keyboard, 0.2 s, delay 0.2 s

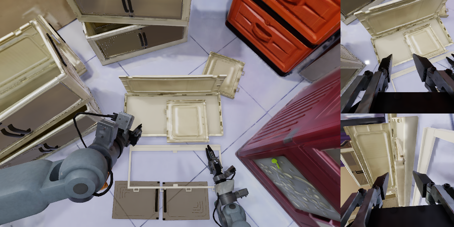R 172 960 102, -29 17 94, 0 98 -18, 48. L -123 683 158, 19 82 54, 94 0 -33, 39. Camera 1016, 0 96 27, 100 0 0

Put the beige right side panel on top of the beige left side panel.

R> a5 f2 w15
